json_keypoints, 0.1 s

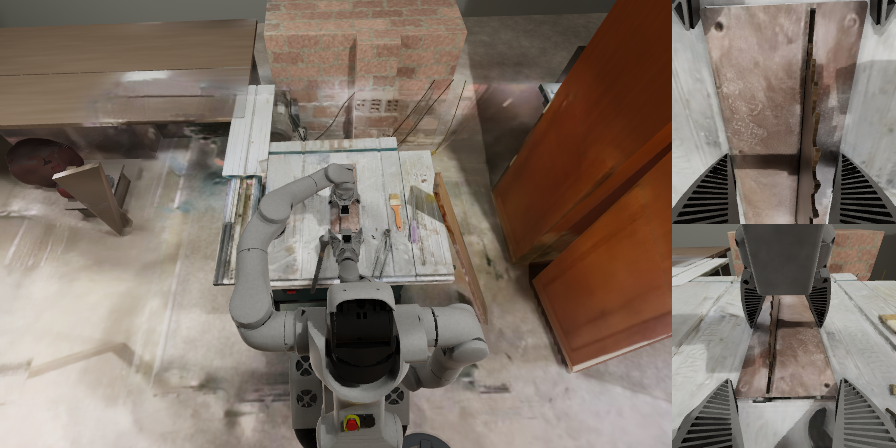R 506 5 17, 84 0 -55, 0 -100 0, 119. L 649 3 15, 34 -2 -94, 2 100 -1, 117. Camera -173 48 1292, 49 0 -87, -3 -100 -1
{"right": {"points": [405.9, 5.9, 82.7, 506.7, 75.1, 17.1, 506.1, -64.2, 17.2]}, "left": {"points": [608.4, 5.5, 127.5, 650.1, 71.6, 13.7, 647.9, -65.1, 15.6]}}

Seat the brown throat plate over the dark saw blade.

{"right": {"points": [405.7, 6.8, 83.3, 506.4, 76.4, 17.6, 506.1, -63.6, 17.9]}, "left": {"points": [608.9, 6.6, 126.6, 650.5, 53.5, 13.3, 649.5, -43.7, 14.4]}}
